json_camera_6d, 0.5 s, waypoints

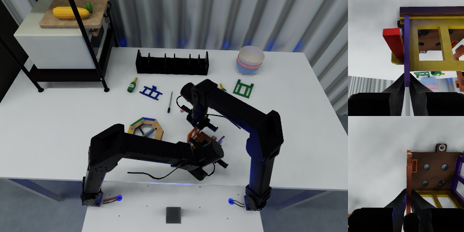R 97 50 876, -1 56 83, 75 55 -37, 6. L 167 129 835, 50 -11 86, -75 -55 37, 6. Camera 853, 1 -56 -83
{"right": {"position": [0.097, 0.050, 0.876], "rotation": [0.662, -0.620, 0.422, 0.750, 0.552, -0.365], "gripper": 0.006}, "left": {"position": [0.167, 0.129, 0.835], "rotation": [-0.432, 0.827, 0.361, -0.748, -0.552, 0.369], "gripper": 0.006}}

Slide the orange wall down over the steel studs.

{"right": {"position": [0.098, 0.056, 0.875], "rotation": [0.666, -0.619, 0.416, 0.746, 0.557, -0.365], "gripper": 0.000}, "left": {"position": [0.166, 0.129, 0.835], "rotation": [-0.433, 0.826, 0.361, -0.748, -0.553, 0.366], "gripper": 0.000}}
